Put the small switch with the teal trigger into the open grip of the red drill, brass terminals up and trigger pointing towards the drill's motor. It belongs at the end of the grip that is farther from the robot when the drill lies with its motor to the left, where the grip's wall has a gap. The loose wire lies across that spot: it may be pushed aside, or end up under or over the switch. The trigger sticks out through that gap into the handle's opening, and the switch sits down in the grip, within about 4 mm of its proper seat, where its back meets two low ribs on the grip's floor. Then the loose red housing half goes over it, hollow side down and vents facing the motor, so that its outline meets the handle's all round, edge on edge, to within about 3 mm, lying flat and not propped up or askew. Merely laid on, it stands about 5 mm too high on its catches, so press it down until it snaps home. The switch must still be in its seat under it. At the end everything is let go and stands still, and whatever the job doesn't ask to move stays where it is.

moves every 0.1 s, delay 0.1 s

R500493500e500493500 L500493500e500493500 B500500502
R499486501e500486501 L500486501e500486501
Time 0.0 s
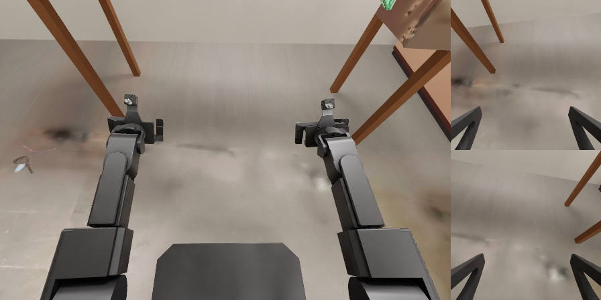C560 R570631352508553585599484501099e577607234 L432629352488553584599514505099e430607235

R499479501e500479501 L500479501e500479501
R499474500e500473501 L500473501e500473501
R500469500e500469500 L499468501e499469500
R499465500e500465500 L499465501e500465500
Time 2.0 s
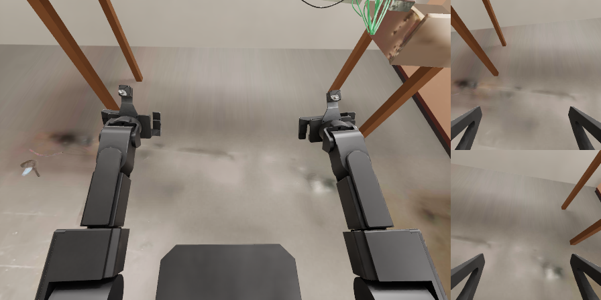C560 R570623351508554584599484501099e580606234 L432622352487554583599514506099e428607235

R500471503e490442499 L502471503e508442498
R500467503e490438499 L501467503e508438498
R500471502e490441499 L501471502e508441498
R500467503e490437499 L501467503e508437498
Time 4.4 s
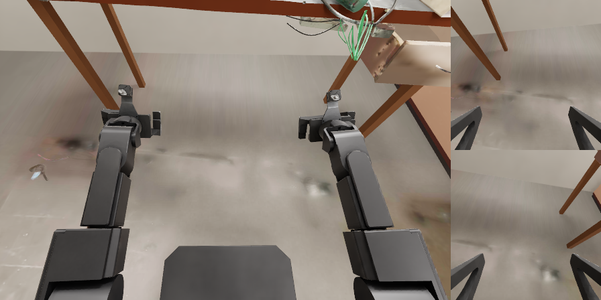C560 R570623351507552585599484501099e580606234 L432621352488553584599514506099e428607235

R500482501e492453499 L500483500e507453498
R501483500e493456499 L500484500e507456498
R500483501e493459499 L500483500e506458498
R499482500e493462499 L500483500e506461498
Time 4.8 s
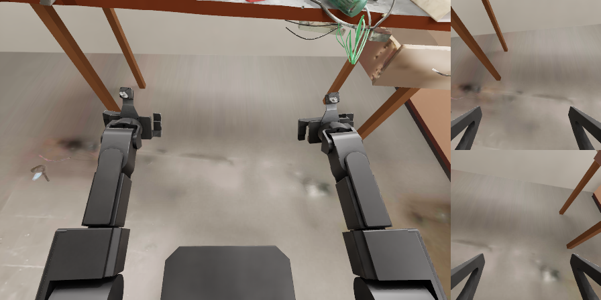C560 R570626351507553585599484501099e579606234 L432624352488553584599514506099e428607235

R499483500e493465499 L500483500e506464498
R499482500e494467499 L501483500e505467499
R500484500e495470499 L500483500e505470499
R500483500e497473499 L499483500e504473499
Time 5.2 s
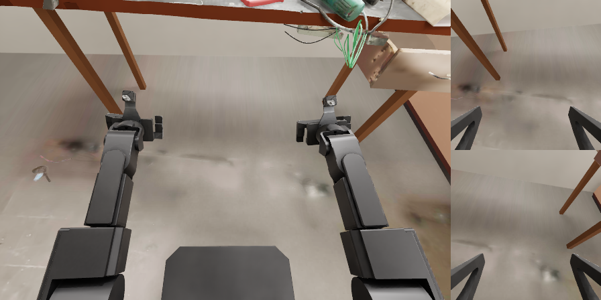C560 R570628352507553585599484501099e578606234 L432627353488553584599514505099e429607235

R500484499e497475499 L498483499e503475499
R500483499e498478499 L499483499e501478499
R500484500e499481499 L499484500e501481499
R500486500e499484500 L500486500e501484499
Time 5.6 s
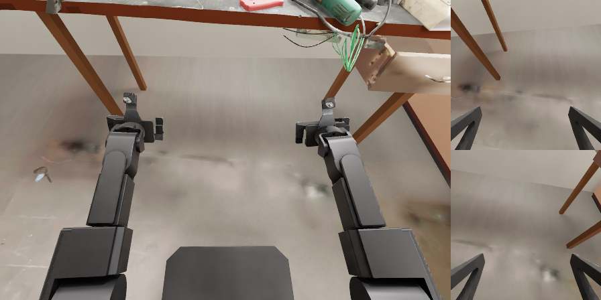C560 R570630352508553585599484501099e578607234 L432628353488553584599514505099e429607235

R500489500e499487500 L500489499e501487499
R500492500e499490499 L500492500e500490499
R499495500 L500495500
R499497500 L501497500
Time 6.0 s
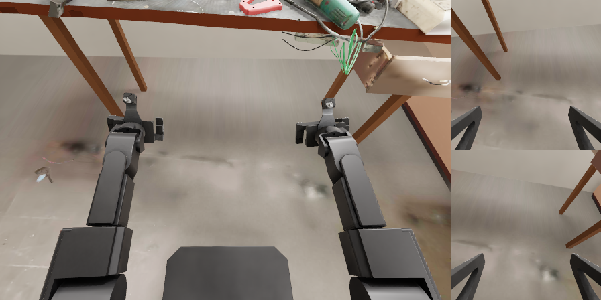C560 R570630352508553584599484501099e578607234 L432629353488554584599514505099e429607235

L501498500
L501498500
hold
hold
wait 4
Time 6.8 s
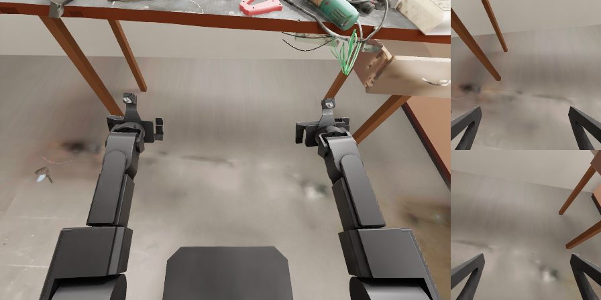C560 R570630352508553585599484501099e578607234 L432629352488553584599514505099e429607235

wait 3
R500494498499499500500 L501494499499501500500
R500490496 L501489499498502500500
R501477494499497499500 L502473499497504501500
R502469490497495499500 L503462499496505501500
R503458485497493499500 L502445500497507503500
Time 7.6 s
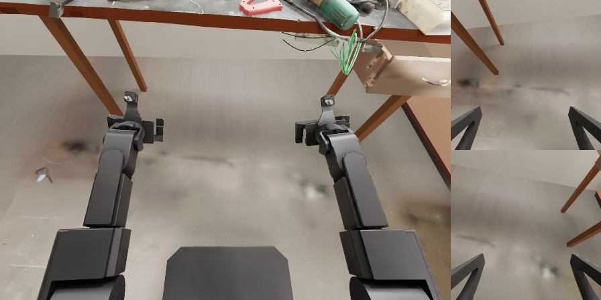C560 R568627350505557582599484505099e579606234 L433627350491561579599514501099e428607235

R507451482496492497500 L505436501496508502500
R505444480496491497500 L505426503497509502500
R503441480496491498500 L506426501496510503500
R503438482497491497500 L504426500496510504500
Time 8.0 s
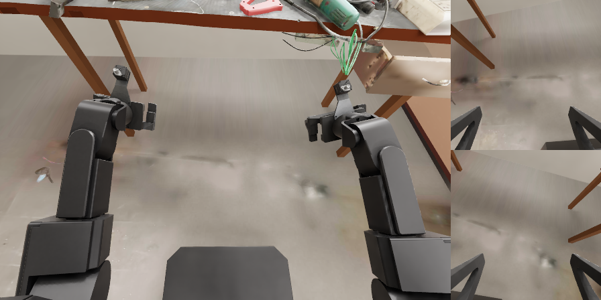C560 R568612341496567574597485519099e587603233 L435608347499572570598514488099e421603242

R503438483497491497500 L505429500495509503500
R502434486499490497500 L506432504495509503500
R502436485498490497500 L508436507495510503500e400402551
R503440486497491497500e549460525 L494444510492511511500e404379551
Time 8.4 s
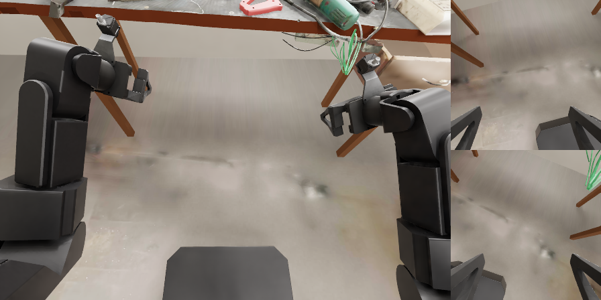C560 R568592333488575565593486534099e599596238 L441584346511580559596507473099e407589258

R502441488497491497500e578428527 L495449515490512511500
R504446488494487492500 L508458526489513506500
R504449489492485491500 L506468532486511505500
R502452495491486494500e546405525 L497469538486508505500e505417539
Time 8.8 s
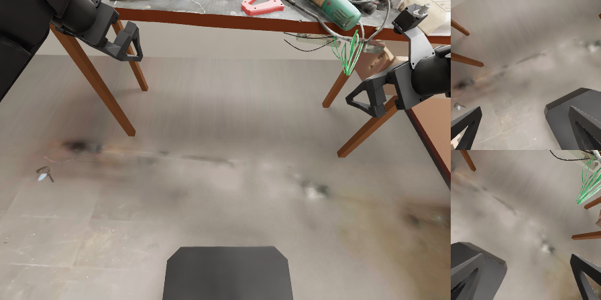C560 R569570328480581555587489548099e623571248 L444565352515589543587509451099e384549277

R503456497491486494500 L492465542487507506500
R509457500490488494500 L490466542486506506500
R508460503488490495500e513418513 L497469542486507504500e537420534
R511469505492494495500e508434507 L498481529493503504500
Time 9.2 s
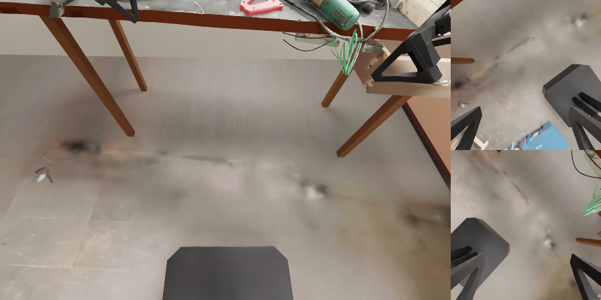C560 R565553325472589536572495569099e635540257 L445553364517597519576500435099e389520291

R513479505495498497500 L488490517499495505500
R508493500493498499500 L490504502498497501500
R505493501495499499500 L493504501e501482498
R505488501498500499500 L494502501e501477497
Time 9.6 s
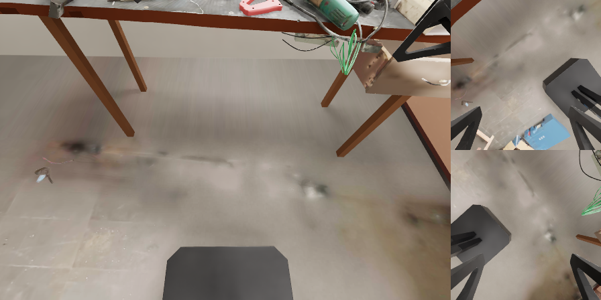C560 R567545326473592527566497575099e636522261 L447551370517598514575497433099e396508296

R507490500497500499500 L489494502501498504500
R507493499496499500500 L495493502
R507491501497500500500
R507493500 Le504477498
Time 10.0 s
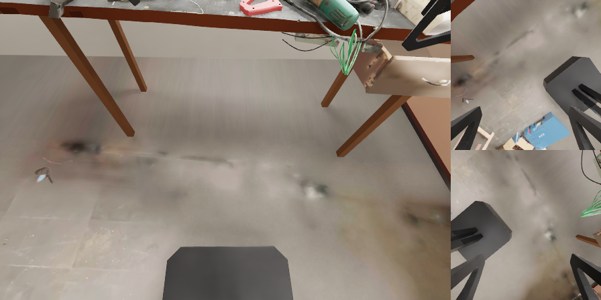C560 R567542326473593524563498577099e636517261 L445550370513598515575500434099e396504295

R507496500 Le504478498
R506498500e502491495 L494497500500499503500
R505500499e501492496
R506498500 L502503499
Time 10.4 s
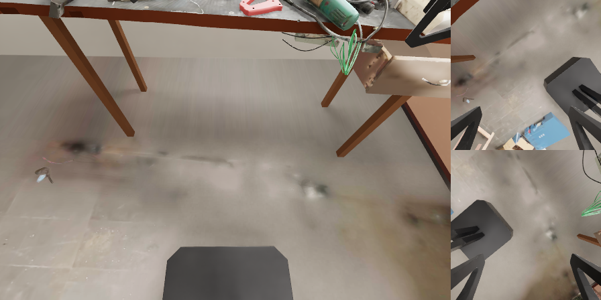C560 R567541326473594523563499577099e636514261 L444549370512598516576501435099e397500295

R506499499 L501502500
R505498499
R504498500
R502498501
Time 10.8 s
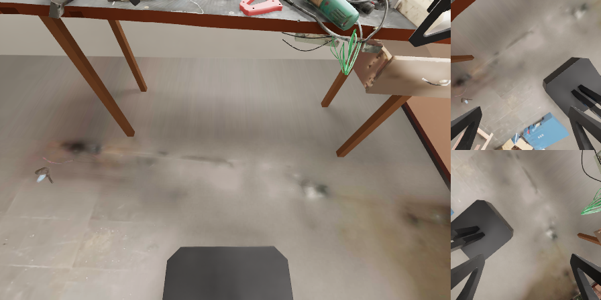C560 R568541326473594523564500577099e636514260 L445550370513598515576500435099e397500295

L500497500
L500497500
L500498500
hold
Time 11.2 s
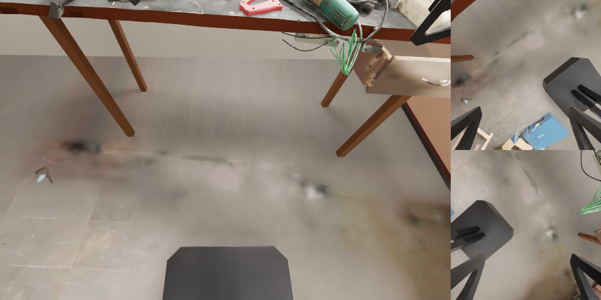C560 R568540326473594523564500576099e636513261 L445550370513598515576500435099e397499295

hold
B505498500
B509496500
B514495500
B517493500
B519492500
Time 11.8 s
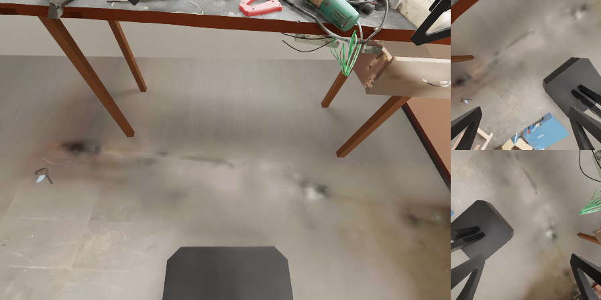C560 R568540326473594523565500576099e636513260 L444550370513598515576500435099e397499295

B519492501
B519492500
B519492500
B519492500
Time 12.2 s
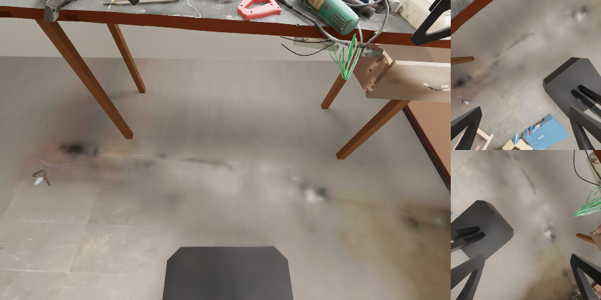C560 R568540326473594523565500576099e636513260 L444550370513598515576500435099e397499295

B519492500
B519492500
B519493500
B519493500
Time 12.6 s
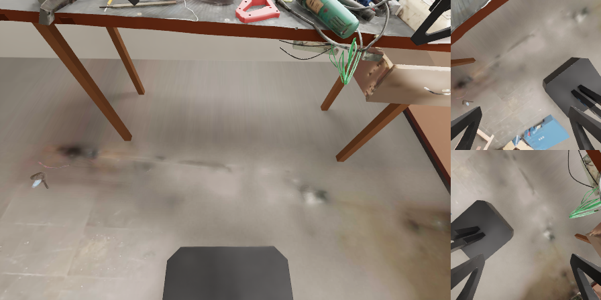C560 R568540326473594523565500576099e636513260 L444550370513598515576500435099e397499295

B519493500
B519492500
B519492500
B519492500
